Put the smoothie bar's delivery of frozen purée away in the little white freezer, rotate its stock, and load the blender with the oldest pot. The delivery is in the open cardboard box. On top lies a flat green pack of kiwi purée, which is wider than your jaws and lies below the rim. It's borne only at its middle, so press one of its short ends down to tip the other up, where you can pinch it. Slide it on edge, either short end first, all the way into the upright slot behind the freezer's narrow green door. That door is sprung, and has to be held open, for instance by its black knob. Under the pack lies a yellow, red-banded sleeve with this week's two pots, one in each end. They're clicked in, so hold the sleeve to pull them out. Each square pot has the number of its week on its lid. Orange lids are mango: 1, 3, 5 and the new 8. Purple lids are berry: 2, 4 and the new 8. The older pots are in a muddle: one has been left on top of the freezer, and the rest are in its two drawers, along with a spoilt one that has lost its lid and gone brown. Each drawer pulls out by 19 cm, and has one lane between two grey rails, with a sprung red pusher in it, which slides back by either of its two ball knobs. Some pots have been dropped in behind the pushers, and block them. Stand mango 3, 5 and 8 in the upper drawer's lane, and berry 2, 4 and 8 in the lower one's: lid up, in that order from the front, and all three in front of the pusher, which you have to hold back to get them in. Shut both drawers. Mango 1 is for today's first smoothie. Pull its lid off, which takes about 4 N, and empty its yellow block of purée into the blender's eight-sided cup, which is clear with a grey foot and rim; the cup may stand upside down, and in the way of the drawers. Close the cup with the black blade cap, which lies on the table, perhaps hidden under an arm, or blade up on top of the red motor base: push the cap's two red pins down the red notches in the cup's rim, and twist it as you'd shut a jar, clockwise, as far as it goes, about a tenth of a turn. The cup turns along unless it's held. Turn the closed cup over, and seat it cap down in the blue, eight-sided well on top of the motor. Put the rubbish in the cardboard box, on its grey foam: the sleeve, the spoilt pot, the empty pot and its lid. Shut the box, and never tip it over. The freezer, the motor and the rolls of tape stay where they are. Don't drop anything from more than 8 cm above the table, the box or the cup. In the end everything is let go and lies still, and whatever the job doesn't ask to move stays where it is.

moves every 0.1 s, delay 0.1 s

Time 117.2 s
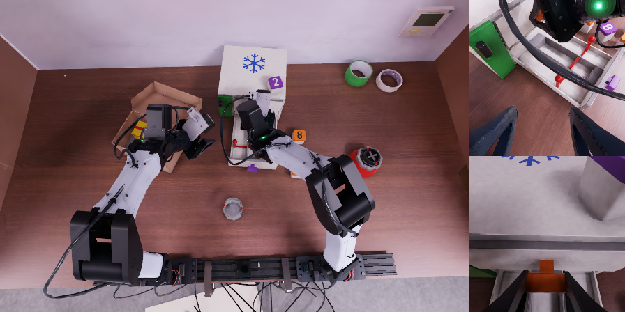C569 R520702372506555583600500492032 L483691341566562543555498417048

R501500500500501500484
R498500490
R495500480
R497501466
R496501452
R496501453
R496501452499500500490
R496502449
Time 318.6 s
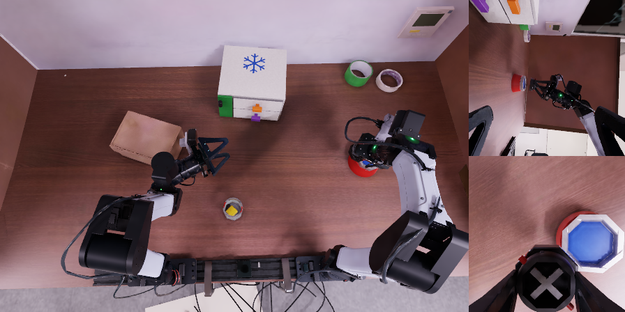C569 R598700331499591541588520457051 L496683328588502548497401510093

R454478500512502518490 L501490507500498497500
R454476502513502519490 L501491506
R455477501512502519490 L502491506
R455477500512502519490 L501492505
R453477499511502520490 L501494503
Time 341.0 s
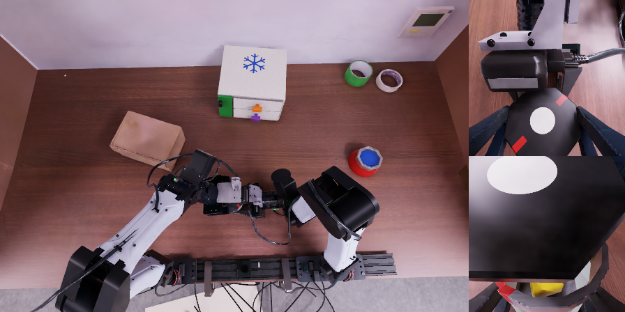C569 R497722295406534500500500600058 L502703293564577499500498400058

L500504506500499503490
L499504506500499503490
L499504506
L499504506501499503490
L499504506501499503490
L499504505
L498503505
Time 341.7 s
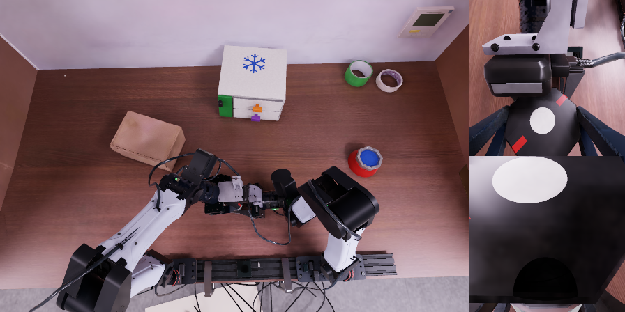C569 R497722295406534500500500600058 L502703293564577499501498400058

L498504505501499503490
L499501506501498503490
L499498507501497502490
L499499507501497502490
L499501506501498502490
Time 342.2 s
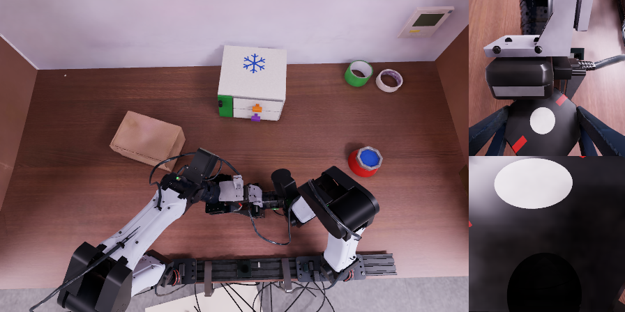C569 R497722295406534500500500600058 L503703294564577499501497400058

L499502506
L499503505
L498502503
L498500502
L499500502
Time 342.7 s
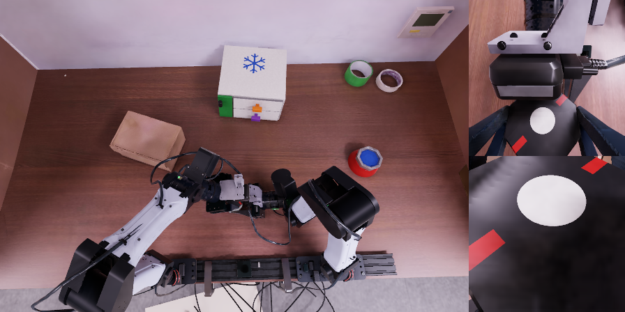C569 R497722295406534500500500600058 L503705295563578500503498400058

L499500502
L499500502
L499500502
L499500502
L499499502
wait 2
L500500500501500499490
L502502499501500498490
L500502499501500493490
L498503500501499489490
L497502498500500486490
L496502497500500484490
L495503497500500484490
L493504496500500484490
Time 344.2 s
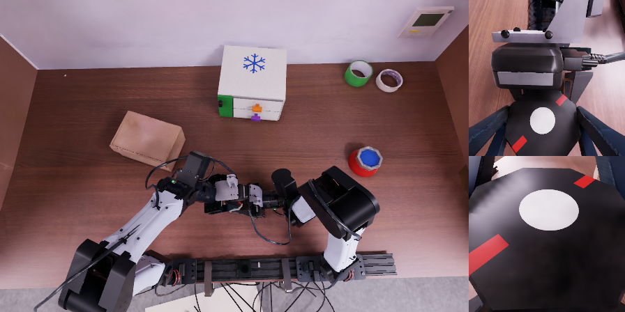C569 R497722296406534500500500600058 L503706295573568501504497400058

L492507495499500488490
L490509494498499491490
L489513494497499496490
L489516493497498500490
L489519493497498503490
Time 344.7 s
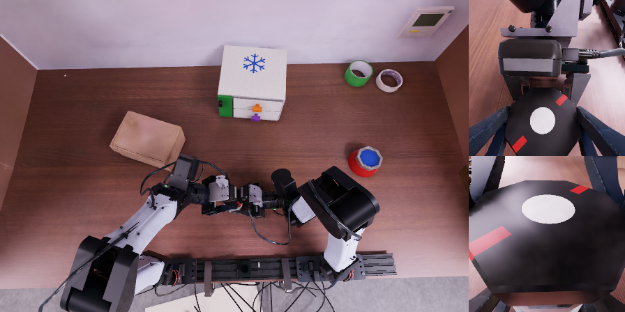C569 R497722296406534500500500600058 L502706295583556501504497400058

L488519493497497504490
L487521492496497505490
L486524491495496506490
L486525491495496506490
L486525491494496506490
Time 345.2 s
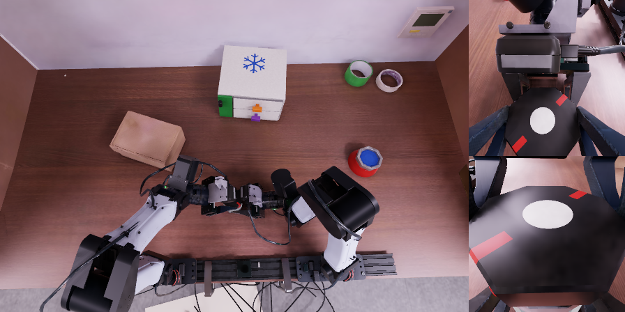C569 R497722295406534500500500600058 L502706295584554502503498400058

L486525491494496507490
L486525491494496508490
L486525491494496508490
L486525491494496508490
L486525491494496508490
L486525491494496508490
L486525491494496508490
R501500501500498500490 L488523493495499508490
R501500502500495500490 L489521495496501508490
R501499502501492501490 L491518498498504508490
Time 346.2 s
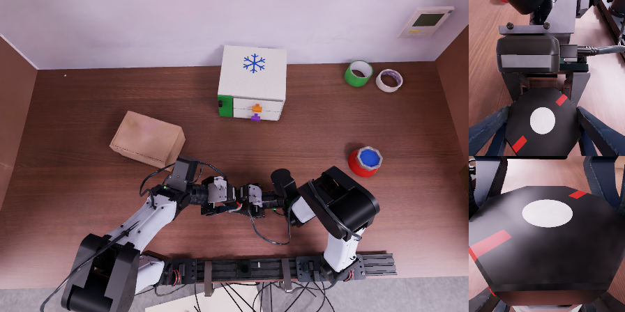C569 R497722295406534499499500600058 L502706295585553501502498400058

R500499501501490501490 L492517500500505508490
R500499500502490501490 L492516500501507507490
R500499501502490501490 L491515500501507507490
R499499500502490501490 L491514500501508506490
R498499500502489501490 L491514500502508506490
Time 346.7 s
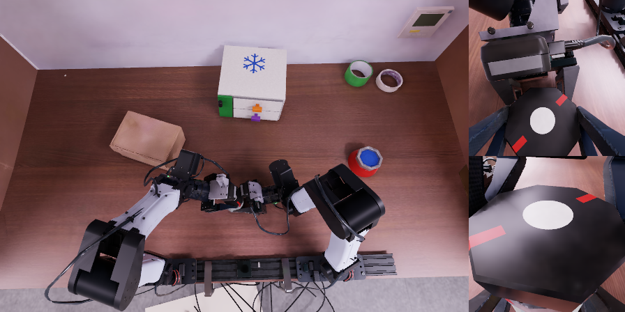C569 R498722296407535487487501599058 L502706295583555492493497400058

R498499500502489501490 L492511501503508504490
R498499499503489502490 L493509501504508503490
R498500500503490502490 L495507501504508502490
R498500499502489503490 L496504502505508501490
R498500500502492503490 L496504503505506501490
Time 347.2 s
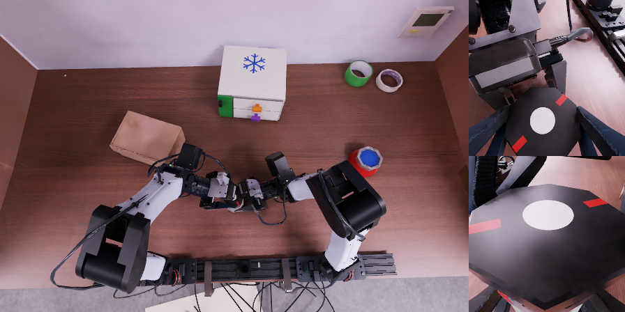C569 R498722296410536475474502597058 L502706295583554484483497402058

R497500500503492504490 L497504504506506501490
R498500500502491503490 L497502504505507500490
R498500501502492503490 L497502504504509500490
R497500502503495504490 L497503504505510500490
R497500502502498504490 L497503506507507500490
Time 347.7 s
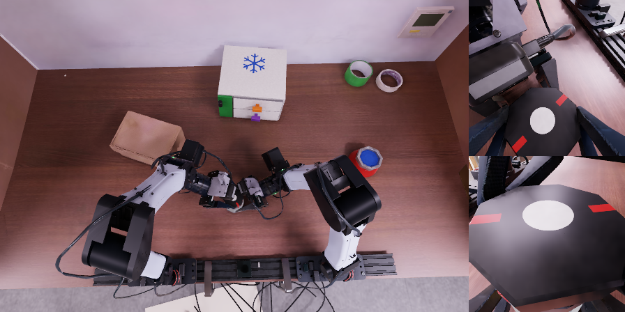C569 R498721295413536466465503594058 L502706295581553476474496403058

R497501502503498503490 L497503505508506500490
R498501501502498503490 L497503504507505500490
R500500500500500500490 L500500500500500500490
hold
hold
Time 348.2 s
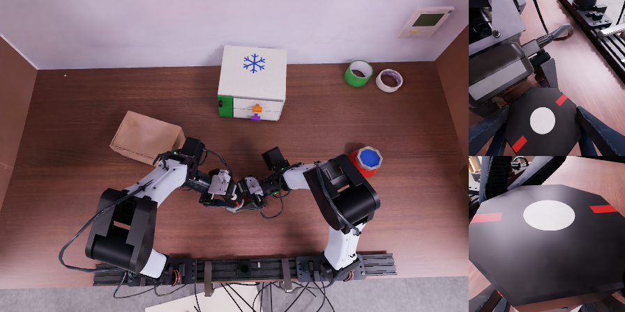C569 R498721295413535466465504594058 L502706295581553474473494404058

hold
R500500500500500500531
R500500500500500500531
R500500500500500500520
hold
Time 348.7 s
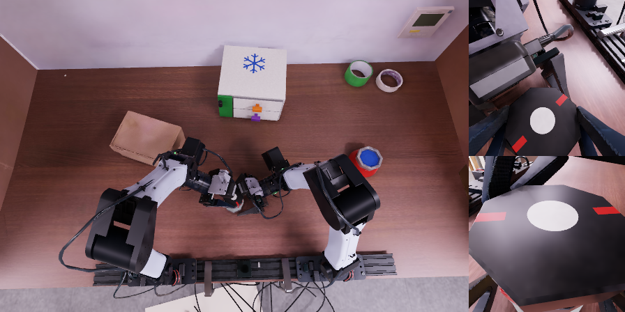C569 R498721295413535466464501593087 L502706295580553474473494404058

hold
hold
R514497505497501499500
R527493510497502499500
R531488521503502503500
R522480524504505508500
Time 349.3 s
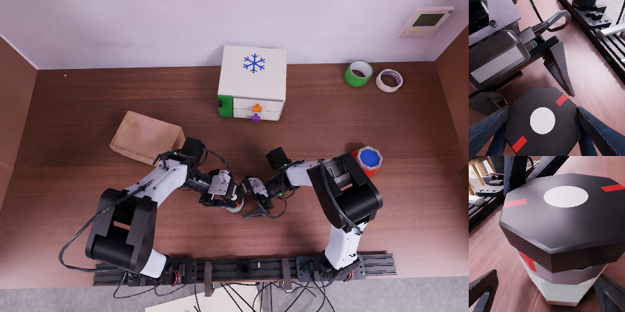C569 R504721293414536463466515593088 L502706295580553474473495404058

R512474522502508510500
R505468518495511511500
R503461515489514510500
R502459511485517509506
R503460509480518506506
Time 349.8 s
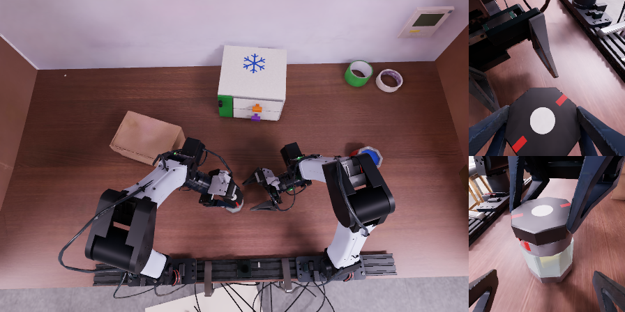C569 R508714299408527473476514596089 L502706295580554474473495404058

R505464506472518502500
R507470506468519499500
R508476508469519497500 L496486502
R508481508469519495500 L492472503500499499490
R507487509476516495500 L492468508502498498490
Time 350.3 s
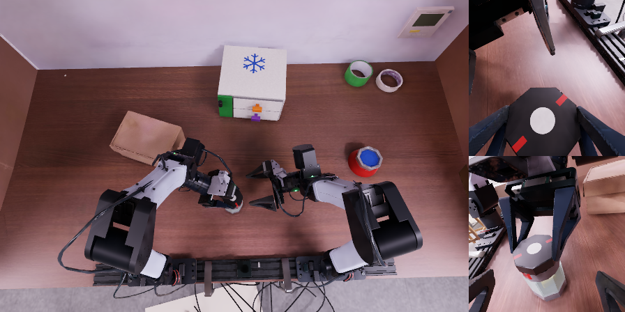C569 R509702301403519488495532595093 L501706293579555473473492404058

R507488512479517494500 L500464518500494492490
R508487514480519493500 L506463522495490488490
R508485516481521492500 L508462522488487486490
R508484516482522492500 L510460521483484484490
R509487516481523493500 L511458522480483482490
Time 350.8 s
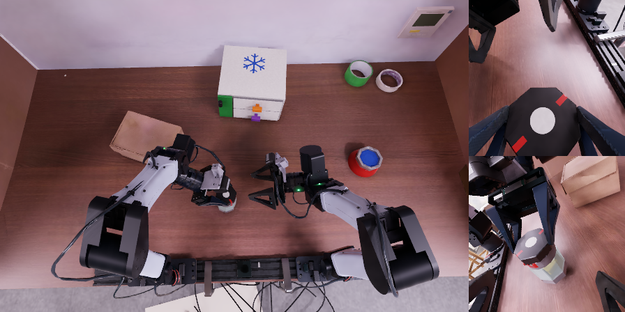C569 R511697304403525501515554583093 L497701296580555477482484403058

R509488516481523493500 L511459521478483482490
R510488516481523496500 L511458522478483481490
R509486516483522499500 L510459522477482481490
R509485515484522503500 L509458522477482481490
R509487514484522507500 L508457519475483482490
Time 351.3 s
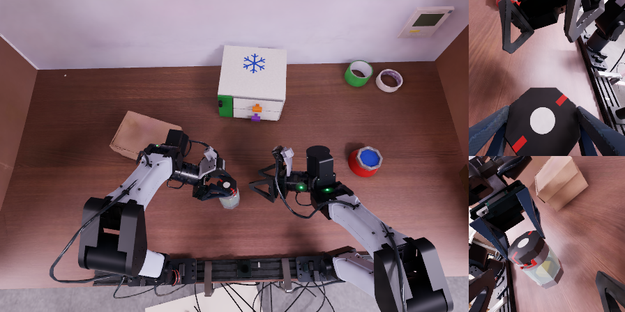C569 R514692308407532518536570562093 L498694303589542485501463407058

R508487513484521511500 L507457514474483481490
R508488512483521513500 L506457510473484481490
R508488511481521514500 L504459506469485481490
R508487511481521515500 L504461505467486481490
R508486512482521516500 L503466503466487482490
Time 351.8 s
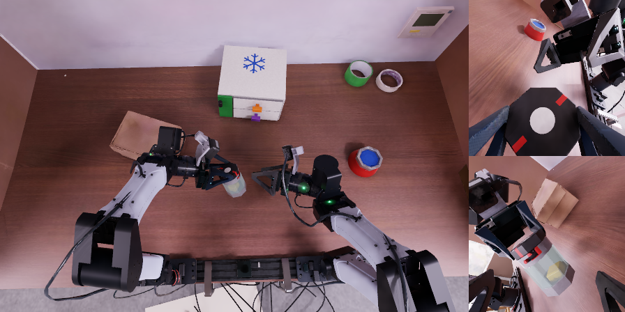C569 R516688311409523534536584541093 L499686312596529502518447417058

R508486511483521516500 L502470500463489482490
R509486512483521517500 L502478499462490483490
R509484513484521517500 L502484498462491484490
R510485514484522517500 L502489499462491485490
R510484514485522517500 L502492502464490487490
